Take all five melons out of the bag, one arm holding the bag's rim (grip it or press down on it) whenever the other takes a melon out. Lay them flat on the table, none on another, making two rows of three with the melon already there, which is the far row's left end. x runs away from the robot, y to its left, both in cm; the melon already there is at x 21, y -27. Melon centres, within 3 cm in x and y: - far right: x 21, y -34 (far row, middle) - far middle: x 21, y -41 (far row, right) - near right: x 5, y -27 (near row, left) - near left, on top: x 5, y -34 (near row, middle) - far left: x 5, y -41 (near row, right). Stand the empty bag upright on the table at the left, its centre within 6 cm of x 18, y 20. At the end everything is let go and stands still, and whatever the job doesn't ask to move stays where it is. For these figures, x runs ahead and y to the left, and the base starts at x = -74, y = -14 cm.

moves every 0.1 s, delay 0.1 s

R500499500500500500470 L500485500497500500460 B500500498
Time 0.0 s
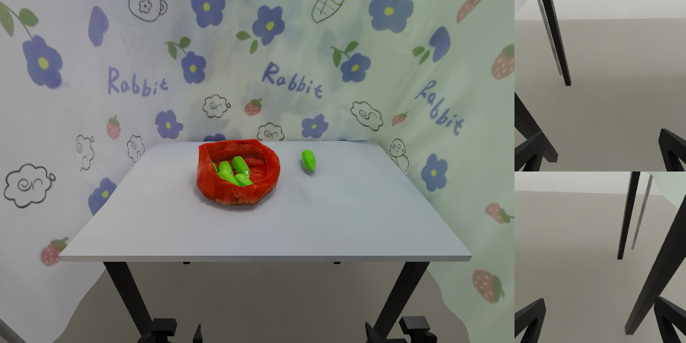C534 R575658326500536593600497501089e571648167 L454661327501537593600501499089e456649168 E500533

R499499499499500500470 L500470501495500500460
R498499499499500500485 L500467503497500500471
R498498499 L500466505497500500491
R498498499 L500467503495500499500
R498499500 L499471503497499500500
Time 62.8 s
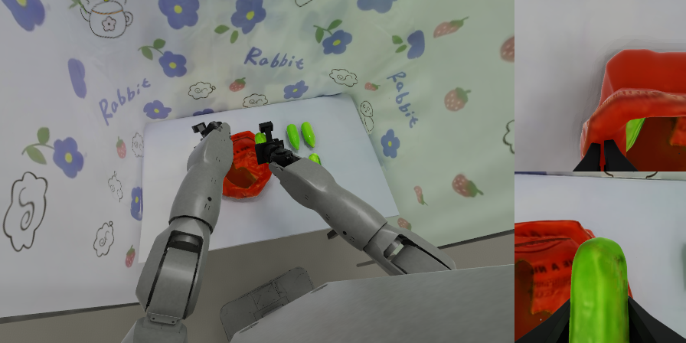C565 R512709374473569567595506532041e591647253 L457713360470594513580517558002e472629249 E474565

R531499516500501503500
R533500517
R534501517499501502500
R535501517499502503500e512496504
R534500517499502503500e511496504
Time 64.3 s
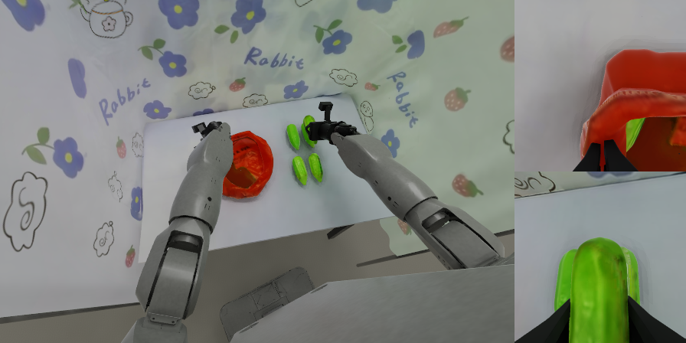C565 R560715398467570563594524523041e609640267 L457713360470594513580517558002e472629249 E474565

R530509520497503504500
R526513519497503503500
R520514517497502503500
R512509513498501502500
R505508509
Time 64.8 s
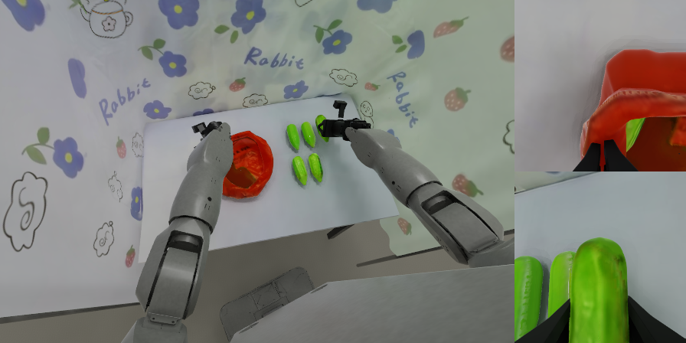C565 R573724405466573559594529518041e608637275 L457713360470594513580517558002e472629249 E474565

R501510506499500501500
R501511504
R500507505
R496505504
R494505503
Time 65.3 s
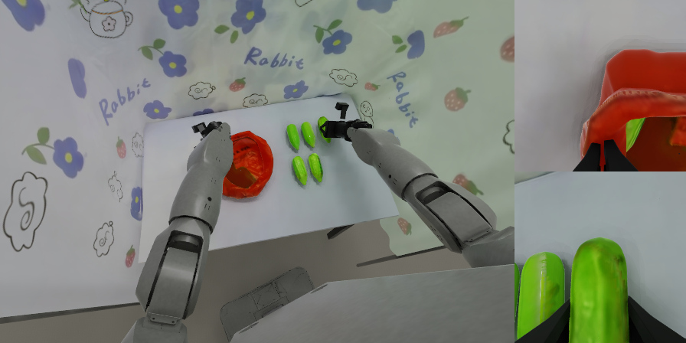C565 R575729406466574559594530517041e605636280 L457713360470594513580517558002e472629249 E474565

R494504502
R495504502
R495504502
R495503502
R494500502500500501519
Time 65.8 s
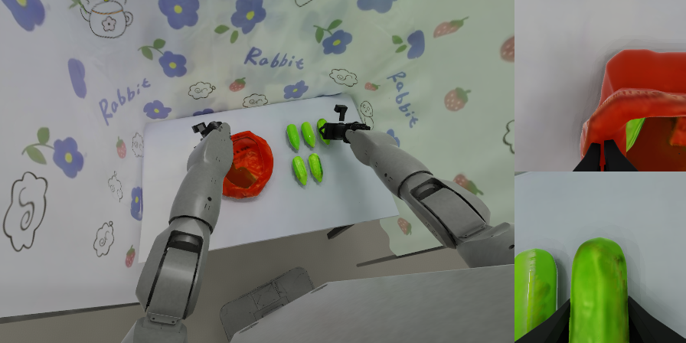C565 R575732406466574559594530517041e603636282 L457713360470594513580517558002e472629249 E474565

R494498502500500501520
R495497502500500501512
R496498501
R496498501
R497498501
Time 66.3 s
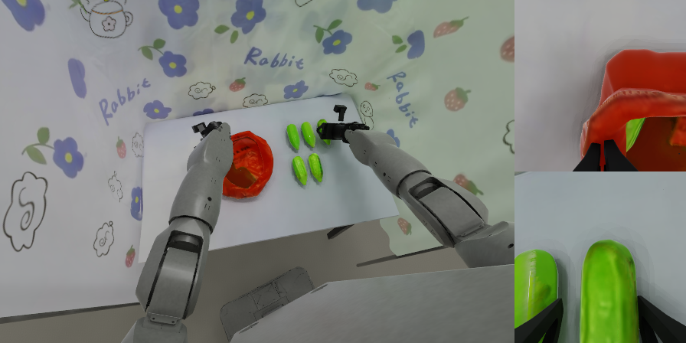C565 R575732407466573559594530517060e602636282 L457713360470594513580517558002e472629249 E474565

R497498501
R499498500
R500499500
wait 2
R506488500
R513478499
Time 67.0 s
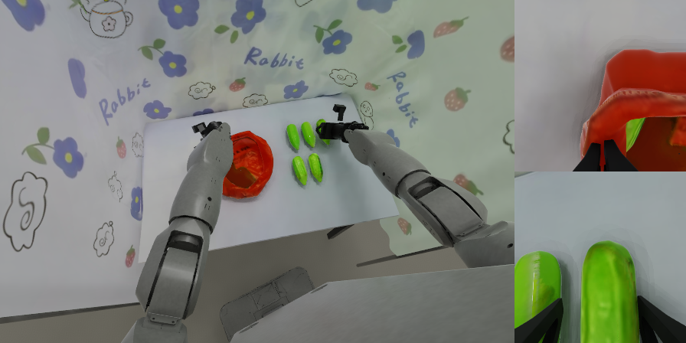C565 R573731407465574558594531517060e604636281 L457713360470594513580517558002e472629249 E474565

R511468498504500502500
R511467493506500502500
R495474485504499503500
R483479481502498505500
R474483480501498506500
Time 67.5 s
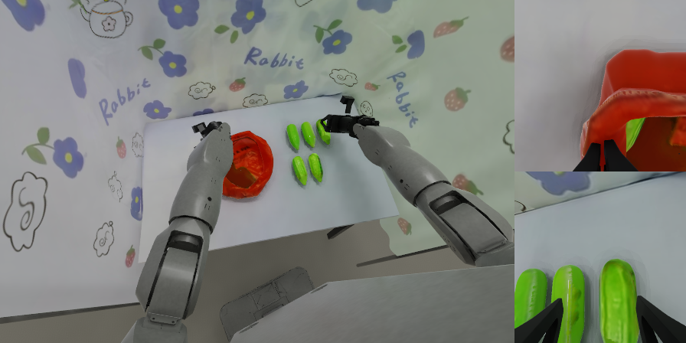C565 R573715405460567563591535521060e612637272 L457713360470594513580517558002e472629249 E474565

R471486480501499506500
R470490481500499506500
R468493481500498506500
R468495482499498506500
R468495483499499506500
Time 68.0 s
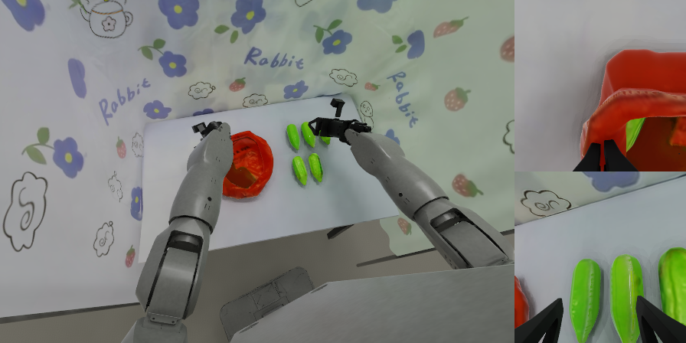C565 R557709397451561562586545524060e611641263 L457713360470594513580517558002e472629249 E474565

R467496483499499506500
R466497482499498506500
R467499482498498505500
R466500482498498505500e482507488
R465500483498498506500e480507489
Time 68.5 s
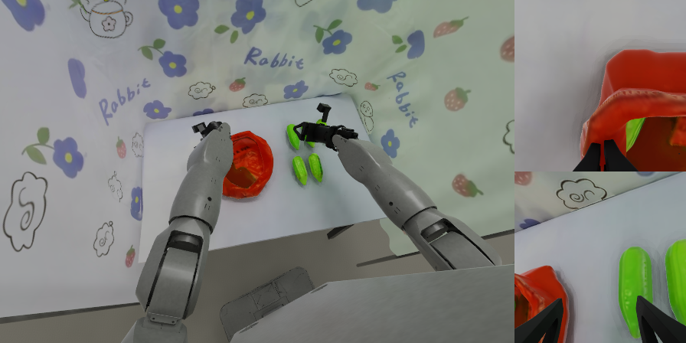C565 R541707389444558559581553525060e605643259 L457713360470594513580517558002e472629249 E474565

R463501483498498506500
R466502484497498505500
R466501485498498505500
R465501486498498505500
R464500486498498506500
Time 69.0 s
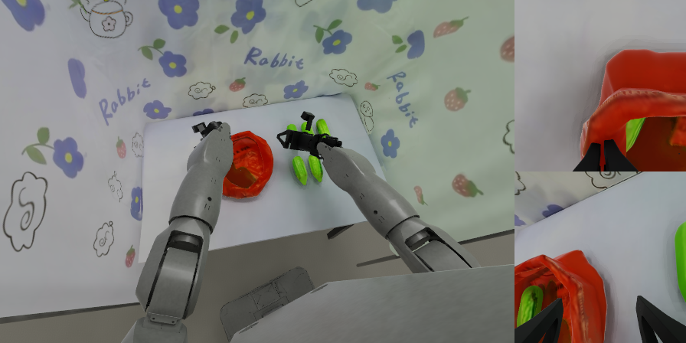C565 R525709381437555555575561526060e597646255 L457713360470594513580517558002e472629249 E474565

R464499488498499506500
R466502488497499505500
R465504488497498505500
R465504489497498505500
R465504489497499504500
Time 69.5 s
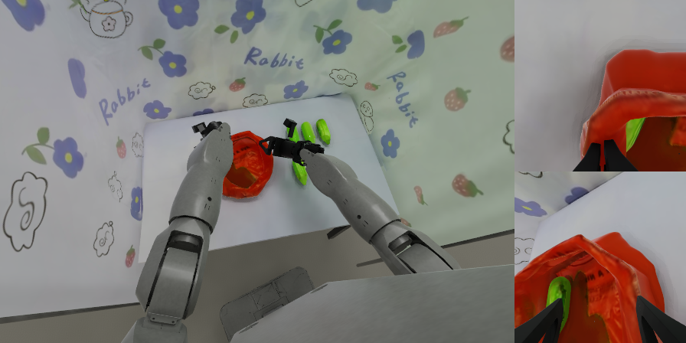C565 R507711374430552550568569525060e588647254 L457713360470594513580517558002e472629249 E474565

R465504489497499504500
R463506488497498505500
R465508489497498505500
R466508491497498504500
R466508492496498503500
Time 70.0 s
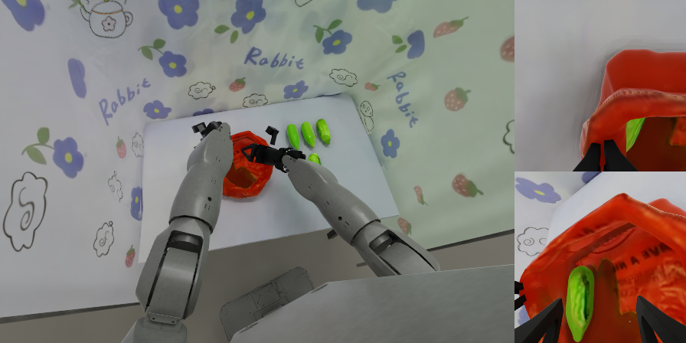C565 R492715368426549545563574523060e579648254 L457713360470594513580517558002e472629249 E474565

R466509493496498503500e471497507
R468509494496498503500e472496508
R477506496497499502500
R483506498498499501500
R486509499498499501500
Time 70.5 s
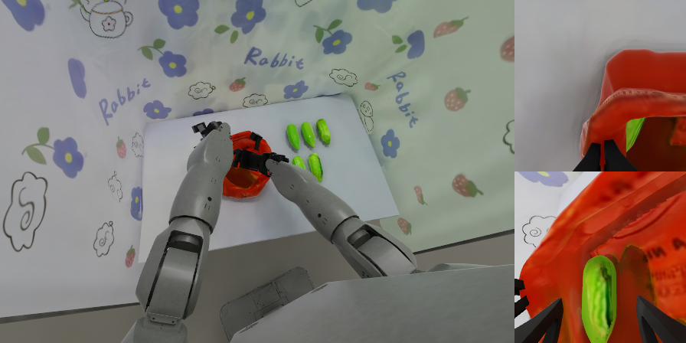C565 R477720364421548539558579520060e568646258 L457713360470594513580517558002e472629249 E474565

R487510499
R486506498498499500500
R490502499
R493502501
R495504501499500500500
